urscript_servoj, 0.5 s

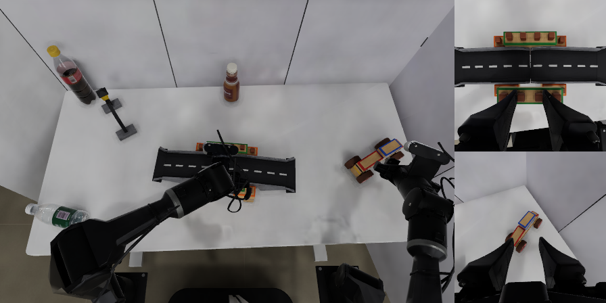R joints -28 58 -43 2 31 -3, 271 -436 178, 66 -31 -68, -43 -90 -1, 47. L joints -57 98 -81 20 66 -59, 260 21 126, 34 -5 -94, -12 -99 0, 45. Camera 2 13 852, 43 -1 -90, -2 -100 0
servoj([-0.4857, 1.0090, -0.7427, 0.0305, 0.5489, -0.0486]) # right
rq_move(135) # right
servoj([-0.9975, 1.7022, -1.4195, 0.3417, 1.1496, -1.0288]) # left
rq_move(141) # left

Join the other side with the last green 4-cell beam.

rq_move(133) # right
servoj([-1.0000, 1.7107, -1.3817, 0.3553, 1.1058, -1.0523]) # left
rq_move(171) # left
